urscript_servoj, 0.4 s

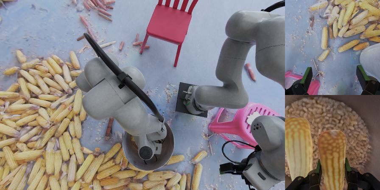R joints 56 28 -7 -135 30 162 -115, 336 34 92, -6 8 -100, 66 75 2, 47. L joints 4 -62 7 -161 2 127 10, 348 386 503, 45 -1 -89, 0 -100 1, 91. Camera 212 -40 1145, -20 -4 -98, -21 98 0
servoj([0.9855, 0.4920, -0.1261, -2.3626, 0.5202, 2.8355, -2.0134]) # right
rq_move(123) # right
servoj([0.0760, -1.0791, 0.1268, -2.8168, 0.0354, 2.2103, 0.1783]) # left
rq_move(0) # left

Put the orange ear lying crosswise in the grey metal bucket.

servoj([0.9236, 0.5678, -0.0669, -2.3056, 0.5676, 2.8612, -2.0688]) # right
rq_move(235) # right
